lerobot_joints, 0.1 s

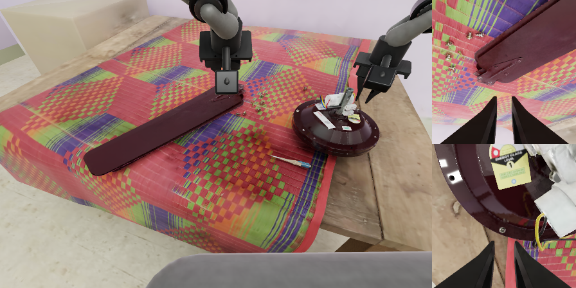R joints -83 52 -71 -64 -7 -54 -76, 516 -300 84, 0 1 -100, 55 84 1, 19. L joints -103 35 -84 -90 -28 -33 -53, 536 42 145, 46 0 -89, 0 100 1, 14. Torso joints 120. Base. Camera 66 59 384, 70 1 -71, 0 -100 -2
{"right_j1.pos": -82.5, "right_j2.pos": 51.9, "right_j3.pos": -70.8, "right_j4.pos": -63.7, "right_j5.pos": -6.8, "right_j6.pos": -54.1, "right_j7.pos": -76.3, "right_grip.pos": 21, "left_j1.pos": -103.5, "left_j2.pos": 35.0, "left_j3.pos": -84.0, "left_j4.pos": -89.6, "left_j5.pos": -27.5, "left_j6.pos": -33.2, "left_j7.pos": -53.4, "left_grip.pos": 16, "t1.pos": 120.0, "forward.pos": 0.0, "left.pos": 0.0, "turn_left.pos": 0.0}

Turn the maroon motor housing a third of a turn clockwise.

{"right_j1.pos": -82.3, "right_j2.pos": 51.9, "right_j3.pos": -71.0, "right_j4.pos": -64.0, "right_j5.pos": -7.0, "right_j6.pos": -53.7, "right_j7.pos": -76.2, "right_grip.pos": 22, "left_j1.pos": -103.8, "left_j2.pos": 35.7, "left_j3.pos": -84.1, "left_j4.pos": -89.9, "left_j5.pos": -27.4, "left_j6.pos": -33.4, "left_j7.pos": -53.2, "left_grip.pos": 16, "t1.pos": 120.0, "forward.pos": 0.0, "left.pos": 0.0, "turn_left.pos": 0.0}
